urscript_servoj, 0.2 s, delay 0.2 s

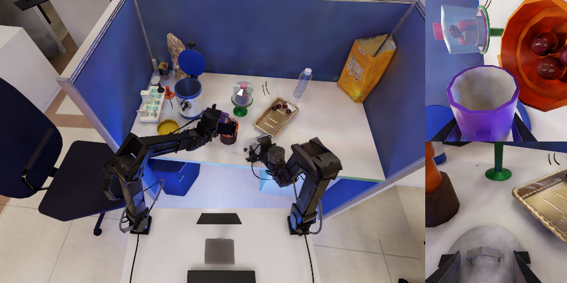R joints 18 102 17 63 1 0, 350 -177 28, 85 30 -42, 33 -94 0, 57. L joints -40 104 66 12 -25 80, 430 9 147, 86 -25 -45, -43 12 -89, 50. Camera -172 12 916, 52 1 -85, 1 -100 -1
servoj([0.3227, 1.7869, 0.2882, 1.1005, 0.0145, 0.0021]) # right
rq_move(90) # right
servoj([-0.7005, 1.8173, 1.1498, 0.2096, -0.4412, 1.4030]) # left
rq_move(109) # left

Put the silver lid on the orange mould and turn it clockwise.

servoj([0.3264, 1.8599, 0.3238, 1.1483, 0.0058, -0.0006]) # right
rq_move(188) # right
servoj([-0.7737, 1.8590, 1.1627, 0.2989, -0.6590, 1.6890]) # left
rq_move(147) # left
